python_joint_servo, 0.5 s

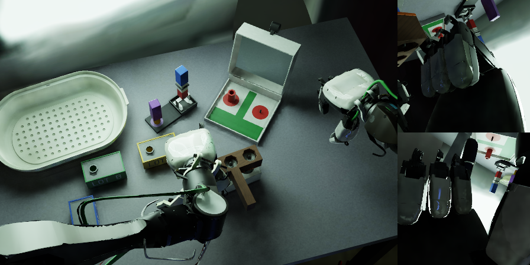R joints -50 -33 40 58 40 -98, 393 -290 97, 14 54 -83, -99 14 -8, 51, tips 41 111 70, 45 35 76, 24 75 5, 38 73 -10, 51 70 -25. L joints 28 -82 42 92 72 -55, 380 -15 88, 5 -70 -71, 100 6 0, 37, tips 34 -100 76, 37 -37 79, 22 -73 12, 37 -72 -1, 51 -71 -14. Camera -18 164 1008, 46 -17 -87, -35 -94 0
right.servo_j([-0.873, -0.582, 0.697, 1.009, 0.701, -1.715])
right.gripper.move(0.051)
right.move_thumb(0.041, 0.111, 0.070)
right.move_index(0.045, 0.035, 0.076)
right.move_middle(0.024, 0.075, 0.005)
right.move_ring(0.038, 0.073, -0.010)
right.move_little(0.051, 0.070, -0.025)
left.servo_j([0.496, -1.435, 0.737, 1.598, 1.255, -0.966])
left.gripper.move(0.037)
left.move_thumb(0.034, -0.100, 0.076)
left.move_index(0.037, -0.037, 0.079)
left.move_middle(0.022, -0.073, 0.012)
left.move_ring(0.037, -0.072, -0.001)
left.move_little(0.051, -0.071, -0.014)

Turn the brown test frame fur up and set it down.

right.servo_j([-0.874, -0.583, 0.690, 1.008, 0.701, -1.711])
right.gripper.move(0.055)
right.move_thumb(0.041, 0.110, 0.070)
left.servo_j([0.445, -1.301, 0.714, 1.461, 1.174, -1.203])
left.gripper.move(0.019)
